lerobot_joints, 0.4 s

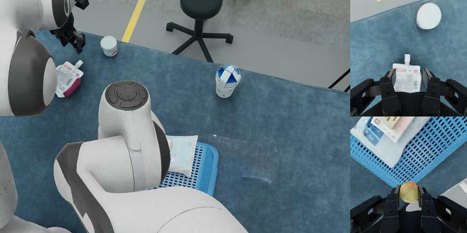R joints 14 -17 42 -150 33 135 30, 216 115 202, -15 15 -98, -70 -71 -1, 27. L joints -10 23 24 -118 -14 137 -4, 572 389 127, -2 0 -100, -31 -95 1, 47. Camera 18 -76 1033, 40 10 -91, 24 -97 0
{"right_j1.pos": 14.3, "right_j2.pos": -16.6, "right_j3.pos": 41.5, "right_j4.pos": -149.9, "right_j5.pos": 33.1, "right_j6.pos": 134.6, "right_j7.pos": 30.3, "right_grip.pos": 32, "left_j1.pos": -10.0, "left_j2.pos": 23.3, "left_j3.pos": 24.2, "left_j4.pos": -117.7, "left_j5.pos": -13.8, "left_j6.pos": 137.4, "left_j7.pos": -4.0, "left_grip.pos": 55}

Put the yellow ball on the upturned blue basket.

{"right_j1.pos": 14.5, "right_j2.pos": -13.1, "right_j3.pos": 42.7, "right_j4.pos": -151.3, "right_j5.pos": 33.6, "right_j6.pos": 139.2, "right_j7.pos": 31.2, "right_grip.pos": 0, "left_j1.pos": -9.2, "left_j2.pos": 25.8, "left_j3.pos": 23.4, "left_j4.pos": -117.1, "left_j5.pos": -15.5, "left_j6.pos": 139.8, "left_j7.pos": -4.4, "left_grip.pos": 55}
